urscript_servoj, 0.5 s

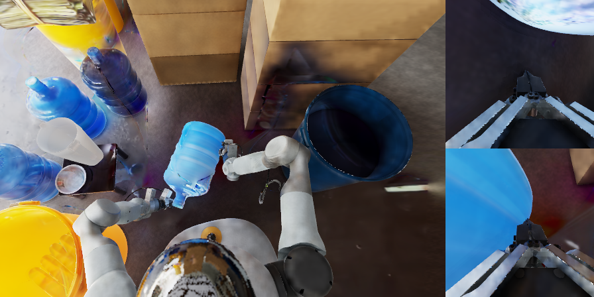R joints -166 -71 67 72 146 32 24, 586 -170 147, 68 -2 -73, -17 -98 -14, 0. L joints 5 -65 121 -49 -122 -9 37, 336 141 17, 5 -65 -76, -49 -68 55, 0. Camera 141 -37 1352, 33 -9 -94, -22 -98 2
servoj([-2.9056, -1.2430, 1.1701, 1.2600, 2.5470, 0.5560, 0.4201]) # right
rq_move(255) # right
servoj([0.0902, -1.1351, 2.1050, -0.8590, -2.1366, -0.1564, 0.6433]) # left
rq_move(255) # left

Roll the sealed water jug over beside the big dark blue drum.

servoj([-2.9024, -1.2460, 1.1755, 1.2581, 2.5441, 0.5555, 0.4095]) # right
servoj([0.1552, -1.1552, 2.0745, -0.7384, -2.1540, -0.1189, 0.7934]) # left
